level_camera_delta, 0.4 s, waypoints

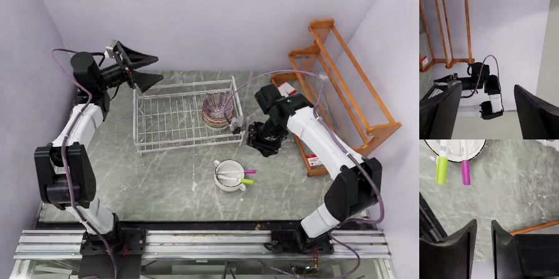R 212 796 443, -23 97 5, 19 0 98, 21. L -134 591 597, 86 -7 51, -7 -100 -2, 70. Camera 967, 3 85 52, 100 -4 0

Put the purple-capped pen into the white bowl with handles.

R496490499502498506499 L500500500500500500499
